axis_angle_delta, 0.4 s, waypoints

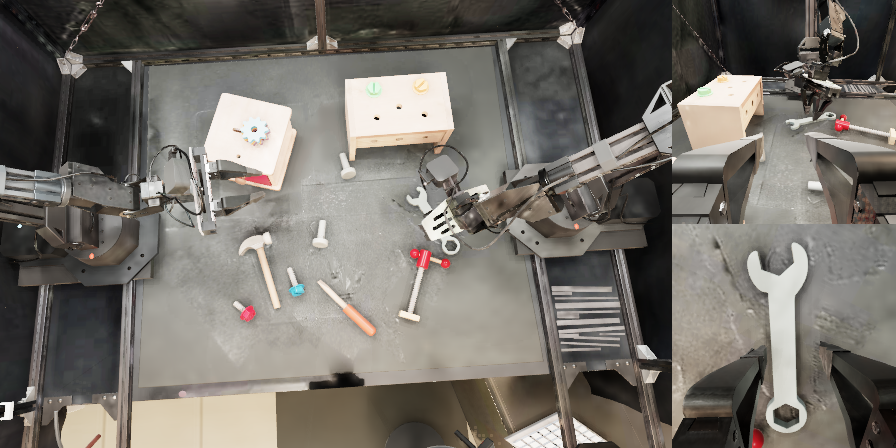R -2 -226 21, 22 16 -96, 46 -89 -4, 40. L 40 129 186, 11 -99 -12, -99 -11 -1, 32. Camera -216 2 931, 23 -1 -97, -6 -100 0

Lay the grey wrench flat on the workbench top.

right position: -0.2 0.6 -1.1; rotation: -0.96 -0.20 -0.20 2.6; gripper: 3.8
left position: 0.0 0.0 0.0; rotation: 0.61 0.43 -0.67 0.1; gripper: 3.2
